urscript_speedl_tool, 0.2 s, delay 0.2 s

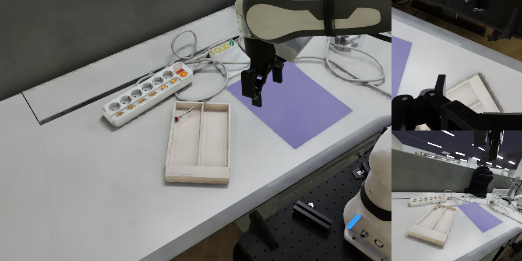R 159 750 727, 17 98 -12, -57 -1 -82, 88. Camera 1115, 0 77 64, 100 0 0

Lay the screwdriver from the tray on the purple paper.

speedl(in_tool([-0.133, -0.015, 0.068, 0.03, -0.11, -0.31]), a=5)
rq_move(1)
